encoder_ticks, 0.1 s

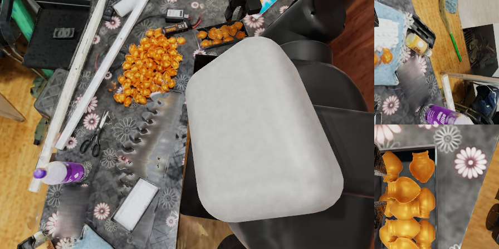R joints 67 -55 -52 -75 49 -58 41, 46 -663 77, 0 0 -100, 93 37 0, 33. L joints 12 15 46 -131 -18 54 -81, 377 441 252, 75 -33 -57, -39 -92 1, 92. Camera 161 42 900, 3 -23 -97, -99 -14 0
2811,1421,1457,1196,2603,1390,2513,33,2181,2216,2568,555,1845,2658,1122,92

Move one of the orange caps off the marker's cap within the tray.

2799,1415,1477,1206,2612,1397,2500,33,2181,2216,2568,555,1845,2658,1122,92
